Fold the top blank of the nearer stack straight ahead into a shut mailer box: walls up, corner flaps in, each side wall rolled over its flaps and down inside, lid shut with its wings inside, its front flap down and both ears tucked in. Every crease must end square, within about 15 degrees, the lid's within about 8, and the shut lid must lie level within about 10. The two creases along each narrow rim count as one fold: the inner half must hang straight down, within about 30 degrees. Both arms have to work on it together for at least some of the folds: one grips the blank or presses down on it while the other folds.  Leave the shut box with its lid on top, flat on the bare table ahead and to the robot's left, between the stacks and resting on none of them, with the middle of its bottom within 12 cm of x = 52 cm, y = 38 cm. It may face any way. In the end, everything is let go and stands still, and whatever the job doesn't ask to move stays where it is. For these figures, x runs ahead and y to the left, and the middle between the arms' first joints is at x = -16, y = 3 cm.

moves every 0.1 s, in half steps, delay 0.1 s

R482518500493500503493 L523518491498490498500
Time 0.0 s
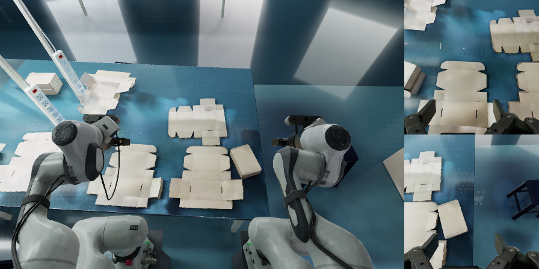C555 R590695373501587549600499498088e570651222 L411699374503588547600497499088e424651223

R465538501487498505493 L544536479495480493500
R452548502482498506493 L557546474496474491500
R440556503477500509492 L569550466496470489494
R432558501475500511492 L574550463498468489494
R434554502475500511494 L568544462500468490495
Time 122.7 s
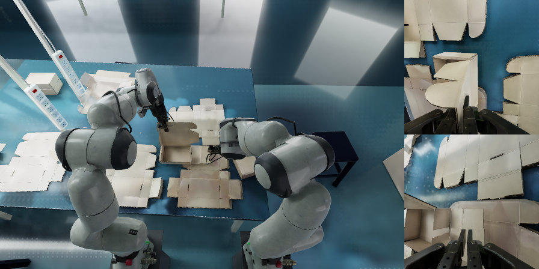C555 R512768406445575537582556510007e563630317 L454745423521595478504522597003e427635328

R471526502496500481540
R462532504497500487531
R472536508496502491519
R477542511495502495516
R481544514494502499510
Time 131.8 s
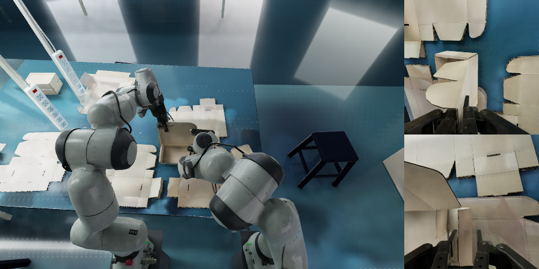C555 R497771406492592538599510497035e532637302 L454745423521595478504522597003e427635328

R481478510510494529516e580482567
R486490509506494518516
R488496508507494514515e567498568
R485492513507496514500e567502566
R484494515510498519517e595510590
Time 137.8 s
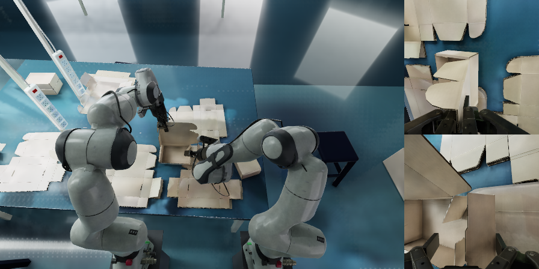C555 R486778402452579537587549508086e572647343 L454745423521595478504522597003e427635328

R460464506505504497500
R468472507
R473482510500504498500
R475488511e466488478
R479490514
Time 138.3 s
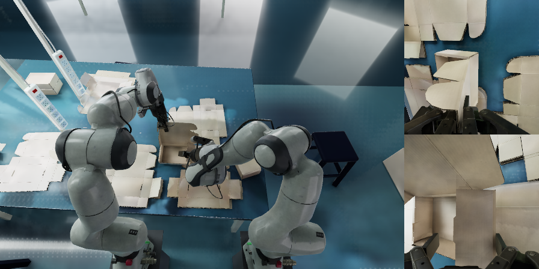C555 R480773400454580539588547508086e564643337 L454745423521595478504522597003e427635328

R479490514
R475490511
R473490512
R471492512
R475492513
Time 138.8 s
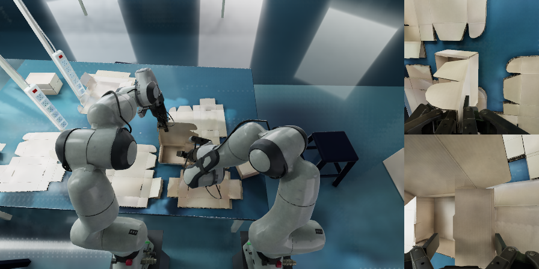C555 R478773399455580540589546507086e560642335 L454745423521595478504522597003e427635328

R479494514
R484494515
R486494515
R486494515
R487494513
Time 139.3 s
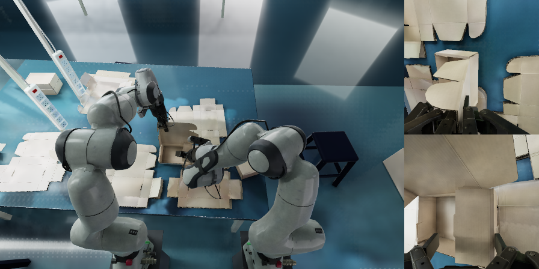C555 R477773399455580540588546507086e559642335 L454745423521595478504522597003e427635328

R489496512
R492498508
R495502505
R498504502
R498504500
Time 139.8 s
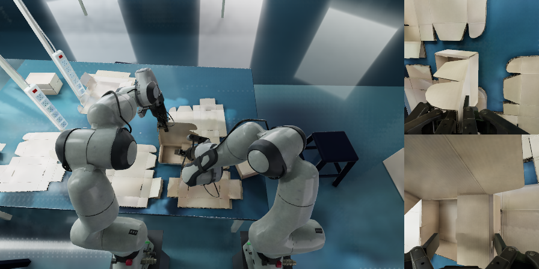C555 R475772401454580540588547507086e559642335 L454745423521595478504522597003e427635328

R498504500
R500504500
R500504500
R500504500
R500504500
R500504500
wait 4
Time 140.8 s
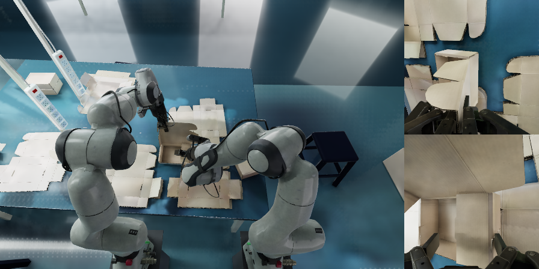C555 R475772401454580539588547507086e559642335 L454745423521595478504522597003e427635328

hold
R507496508503500503500
R512492511507500508500
R520488523506500511491
R523488526505496515491
R528492522503496513478
R527496518502498511487
R515502505500500492479
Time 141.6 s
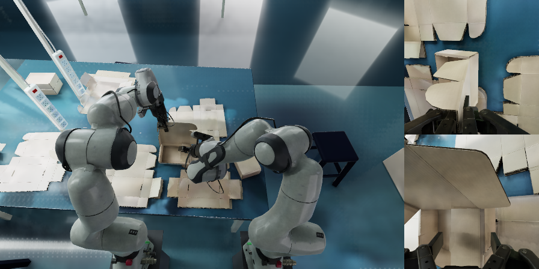C555 R479771407451576542586551507069e564644339 L454745423521595478504522597003e427635328

R503506495499502475491
R492504490501504459487
R487492493502506451495
R487482493502504455491e316460333
R490470498502504462495e340472334
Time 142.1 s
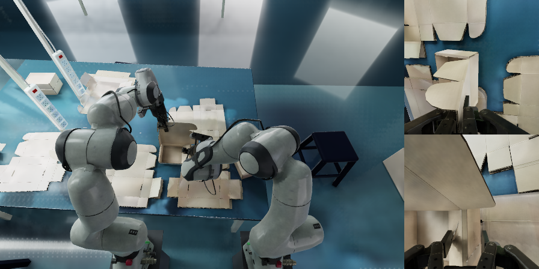C555 R482778408463583541592539503050e554643335 L454745423521595478504522597003e427635328

R502484500500506463500e351492340
R505480507501508466500e363506343
R506486510501510459495e353532332
R503490513502514451495e346558327
R504494517504512456489e366562354
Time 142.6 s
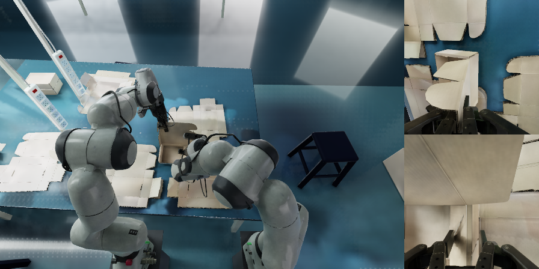C555 R482778405482590540598520501042e531642313 L454745423521595478504522597003e427635328

R505494522509510461494e390562386
R510492527511506470489e425550424
R521500525510502482494
R532508521505502489486
R535504518500502492491
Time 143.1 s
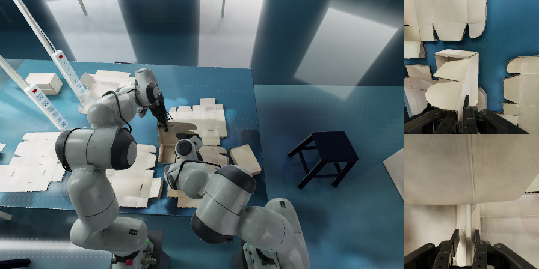C555 R480777406498591542600504497028e516648295 L454745423521595478504522597003e427635328

R527496516499502496486
R522494511499500496495
R519496508499500496491
R517498506499500496495
R518498504499500496495
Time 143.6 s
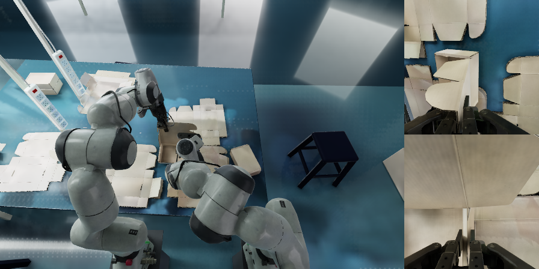C555 R483778407499590543600502496012e515649296 L454745423521595478504522597003e427635328

R515496505
R513498505
R512498503
R510498500
R506500499
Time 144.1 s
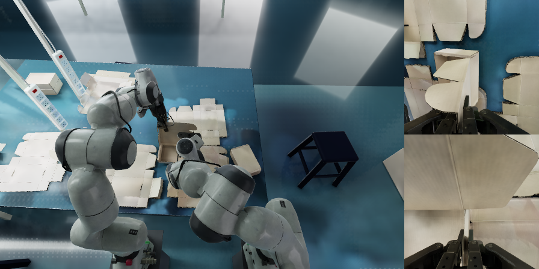C555 R484777408501590543600501496009e515649296 L454745423521595478504522598003e427635328

R505500497
R503502495
R501502494
R499502494
R499502494500500502511
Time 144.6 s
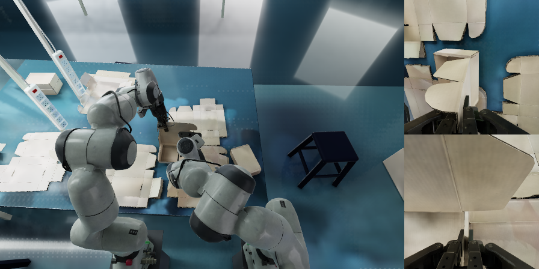C555 R485777408501590543600500496009e516649296 L454745423521595478505522598003e427635328

R499502494500500502511
R499500496500500502522
R497500497500500502511
R493492494500498502511
R494486490
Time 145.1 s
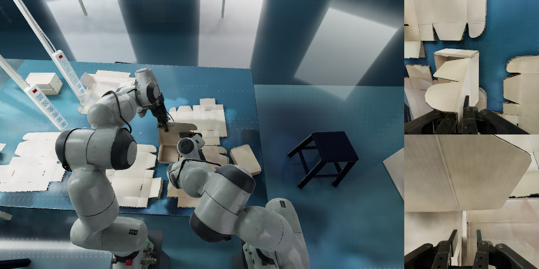C555 R485778408502590543600500496032e516648296 L454745423521595478505522597003e427635328

R494470480
R496456471
R499440457
R499432447
R500448455
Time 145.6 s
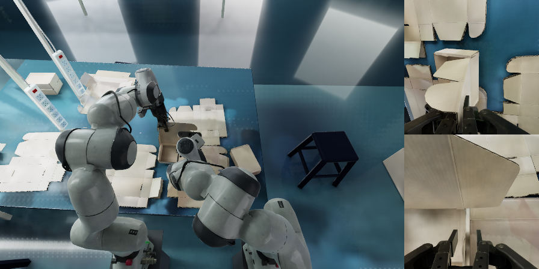C555 R484772405501590543600501496033e518646292 L454745423521595478505522597003e427635328

R501468469
R503486484
R505492497
R503492503
R499490504
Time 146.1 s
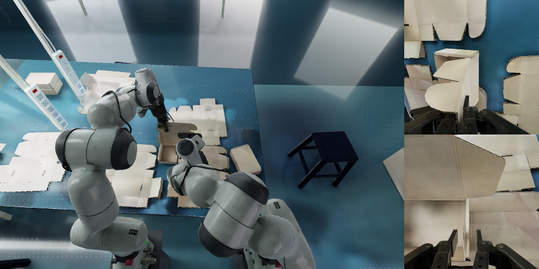C555 R485768400501591542600501496033e522642287 L454745423521595478505522597003e427635328

R498492502
R494494501
R494496499
R494496501
R496498501
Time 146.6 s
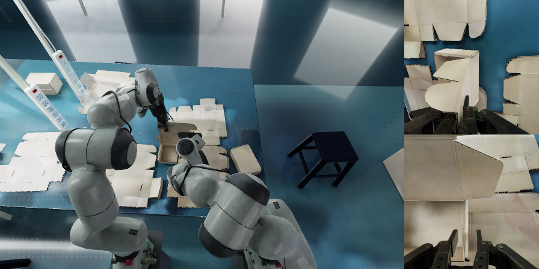C555 R485767400501590543600501496033e522642286 L454745423521595478504522597003e427635328

hold
hold
hold
hold
hold
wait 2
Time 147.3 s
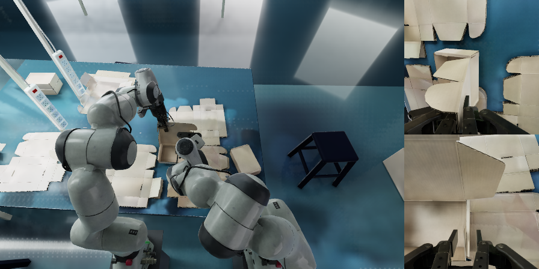C555 R484766400501590543600501497033e522642286 L454745423521595478504522597003e427635328

hold
R493500494496516509500
R484500488494528517500
R477500483491540525500
R470502477489544530500
R467502474489546532500
R466504470488546534500
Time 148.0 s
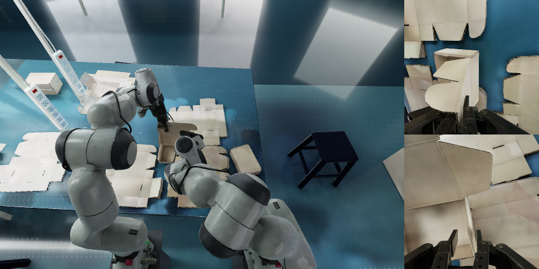C555 R482766399499592539597511477033e522641286 L454745423521595478504522597003e427635328

R466506470488546534500
R468508470488546534500
R469508473488548534500
R471508475486548534500
R472508478486548534500
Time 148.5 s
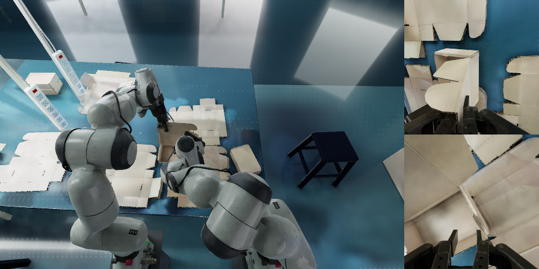C555 R478766395492593535584525451033e523640286 L454745423521595478504522597003e427635328

R474508480488548534500
R477508483488548534500
R479508485488548534500
R482506488491548533500
R483506492493548533500
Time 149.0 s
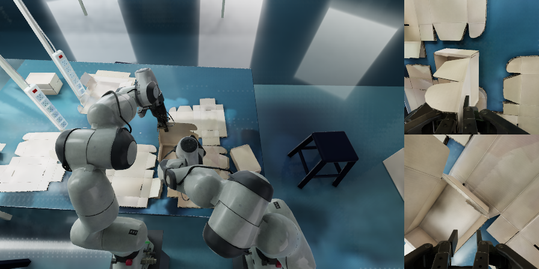C555 R473768391483594530556534425033e524639287 L454745423521595478504522597003e427635328

R485508493493550533500e513492525
R487510493493550533500e510494529
R491514494493548531500
R495514497494546529500
R500514500495538521500
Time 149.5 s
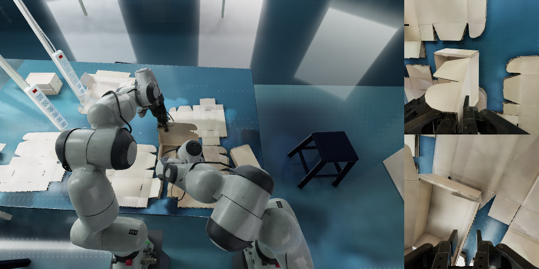C555 R470769389473592530524536410033e526639291 L454745423521595478504522597003e427635328

R502518500496536520500
R504520499496536520500
R506522499496534518500
R510520502500522510500
R513516505503514503500
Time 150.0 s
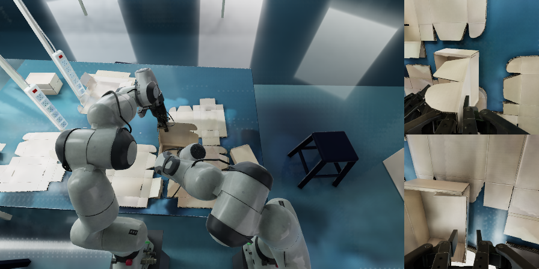C555 R468771388466589530500532405033e526639293 L454745423521595478504522597003e427635328

R517514506505508497500
R518514504505506495500
R518516502505506495500
R518516502505506495500
R518518502503504497500
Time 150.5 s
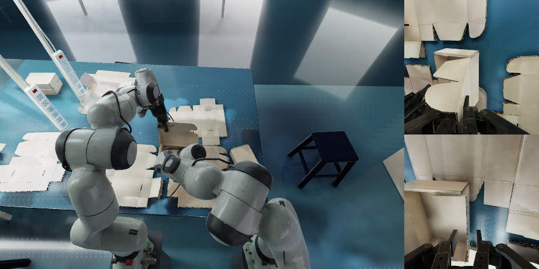C555 R467771388466588532496532405033e526639294 L454745423521595478504522597003e427635328

R516516501
R514514503
R510510502
R504504499
hold
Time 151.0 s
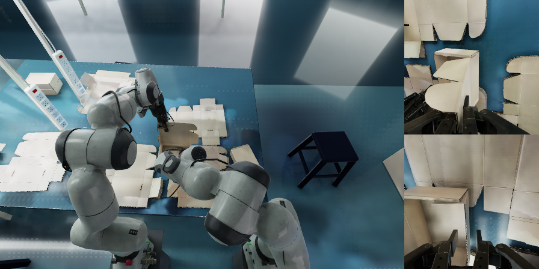C555 R470773388468589533495533406033e525640294 L454745423521595478504522597003e427635328

hold
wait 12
R499514506
R497530514498502502500
R496542520496500501500
R494552525494500501500
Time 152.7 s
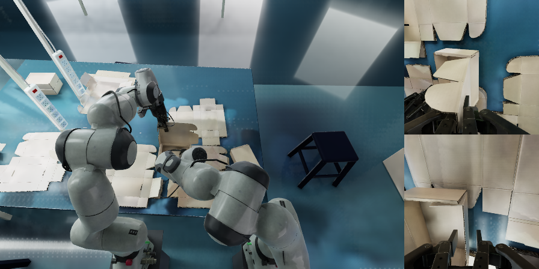C555 R470774388467588533495533406033e524640294 L454745423521595478504522597003e427635328

R494554527494500501495
R496554528494500501495
R495546523496500499488
R494538519496500499492
R493528515498500500483
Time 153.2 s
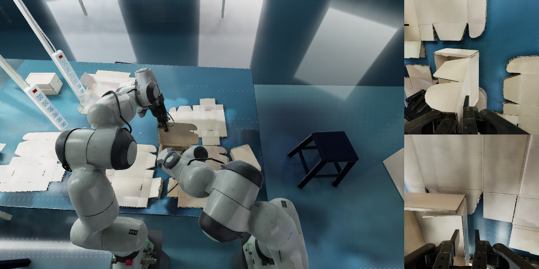C555 R470779390466589531494530405024e521644296 L454745423521595478504522597003e427635328

R494524511498500500489
R494520509498500500480
R496520509498500500490
R498520510498500500490
R498518510
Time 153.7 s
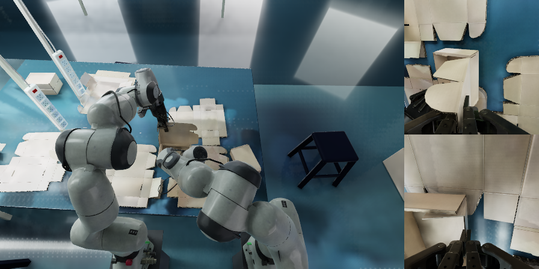C555 R469780391466589530494530405003e520645297 L454745423521595478504522597003e427635328

R498512508492500498500 L500498500504500499497
R501506506488498497500 L500498498506500499497
R501500506480498496497 L498496498511502496497
R501492504475498494497 L499494494515502495497
R504486501473500494497 L498490489518502494497
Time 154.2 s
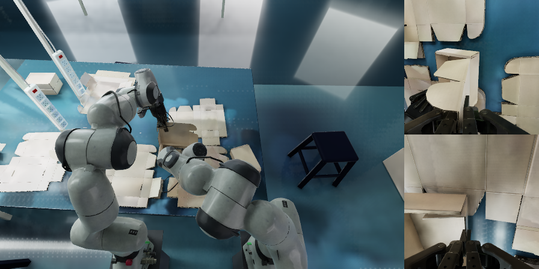C555 R469781392466591525494525403003e520645298 L454746423521596479504520598003e427634328

R504482499473500494497 L499486485520504492497
R503480497477500495497 L497484485520504494497
R501478494476500497497 L495484485520504494497
R502476492476500497497 L495486485520504494497
R502480492479500495497 L497488487516504493497
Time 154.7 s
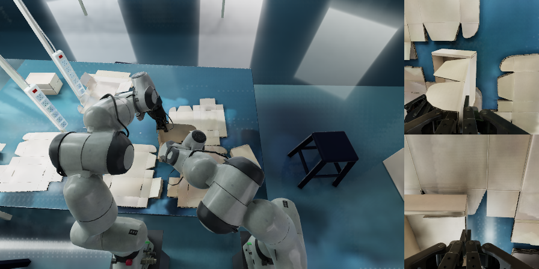C555 R469779393468594512495510401003e521644301 L453746423523597488505511599003e426632323

R502482492483500494497 L496488489513504495497
R502486492489500495497 L498488491509504496497
R502488492493500494497e511490505 L497490493509504498497
R504492493495500495497 L499490494507504497497
R504492491495502495497 L499490494507504497497
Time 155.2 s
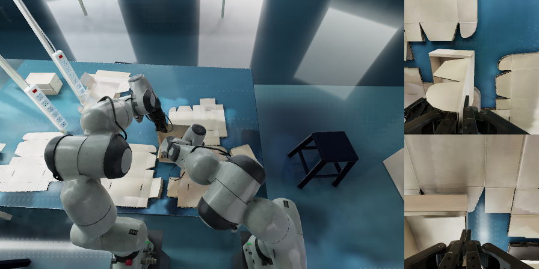C555 R469777394468595505495503400003e522644302 L453746422525597493505506600003e426630319

R502492490495500495497 L499490494
R503492488 L499492496
R503492488 L498494498
R504494491
R504494491
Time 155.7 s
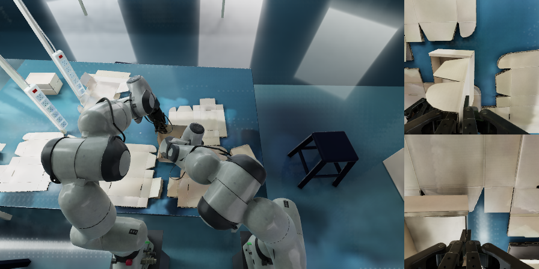C555 R469777394470595504495502400003e522644302 L453744421526597495506504600003e425629317

R504496493 L501502504
R504498493 L501502504
R504500493 L501502504
R503500495 L501502504
R503500495 L499502504
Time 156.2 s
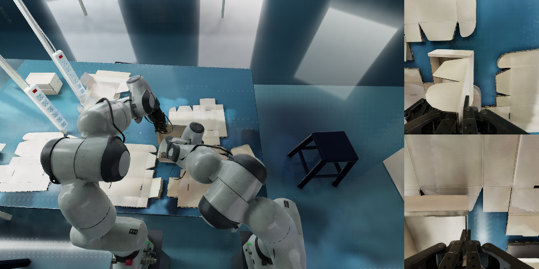C555 R469776393470595503495501400003e523643303 L453744421526596495507504600003e425629317

R503502497 L499502504
L499502504
L499502504
L499502504
L499502504
L499502504
L499502504
L499502504
L499502504
L499502504
L499502504
R502500500504500501497 L499502504
R500500498506500501497 L499502504
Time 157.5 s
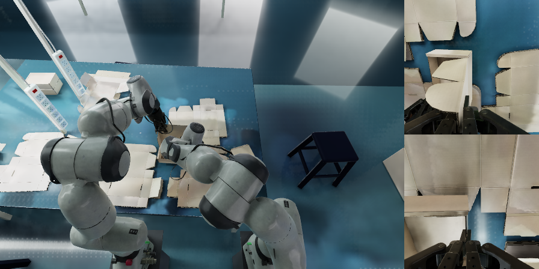C555 R469776392470595502495501400003e523643302 L453744421526597495507504600003e425629317

R499500496508502500497
R498498491508502502497
R496496491508502502497
R496496489507502504497
R494496490505502503497
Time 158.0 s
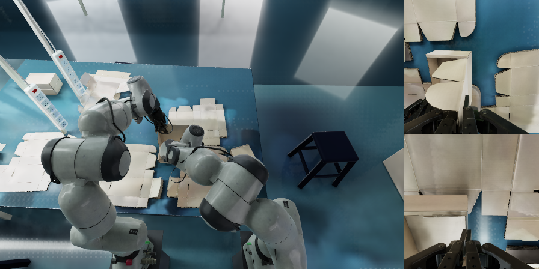C555 R470777392472596506496505400003e523643301 L453745421526597495506504600003e425629317

R493496492
R493496494
R493494496
R493496496499504506497
R493496496
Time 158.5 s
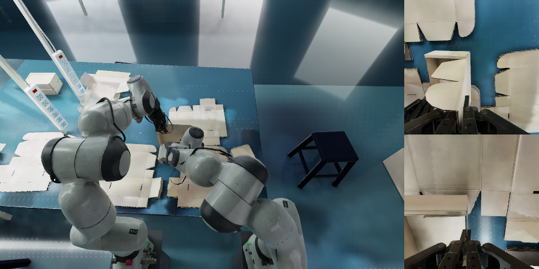C555 R470777391472596508496507400003e523642300 L453745422526597495506503600003e425629317

R493496496
R495496497
R495496497
R496498499
hold
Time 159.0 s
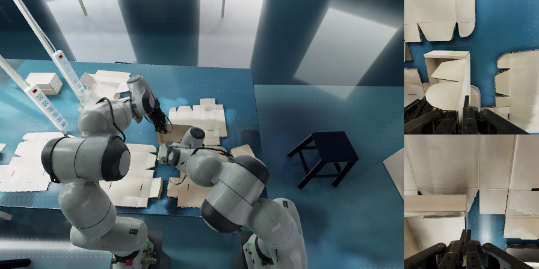C555 R470776391470595508495506400003e524642300 L453745421526597495506504600003e425629317

hold
hold
R498500500500500498514
R500500500500498498512
R500500500500500498512
R501500504 L501502496
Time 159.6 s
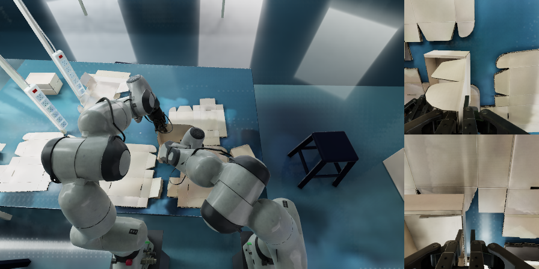C555 R469776390470595508495506400015e524642300 L453744422526597495506503600003e425629317

R505500507 L499504494
R507500508 L499504494
R507500508 L499504494
R505500505 L501504494
R503502505 L501502494
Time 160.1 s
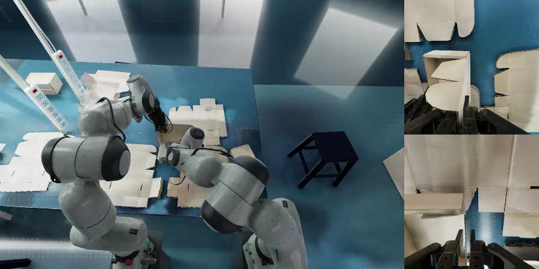C555 R469776390470595508495506400015e524642300 L453744422526596495506503600003e425629318

L501502496
R502502502500498498515 L499500496
R502502502500498498515
R502502502500498498513
hold
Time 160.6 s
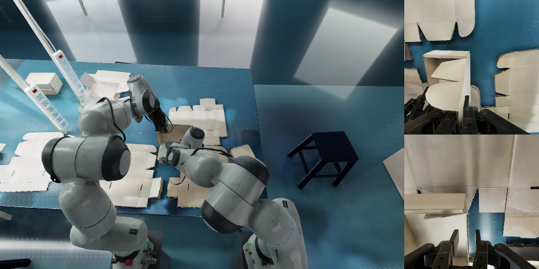C555 R469776391470595508495507400030e524642300 L453744422526596495507504600003e425629318

hold
hold
hold
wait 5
R500492500
R500480500
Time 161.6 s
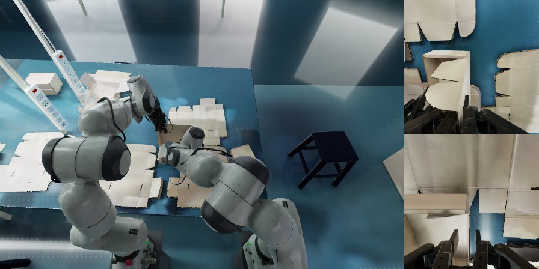C555 R470776391470595508495507400030e524642300 L453745421526596494507504600003e425629318

R498458500
R493438494
R488426487
R486420479496498507500
R495430474506488511500
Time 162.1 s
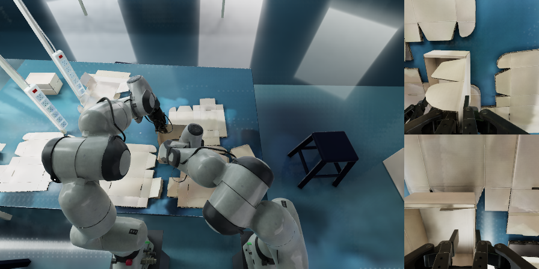C555 R470770393473596510495509401030e526640299 L453745421526596494507504600003e425629318

R504442470515476514500
R524456464525466516506
R539462462531460517506
R549464455530460521508
R555464455530460521500
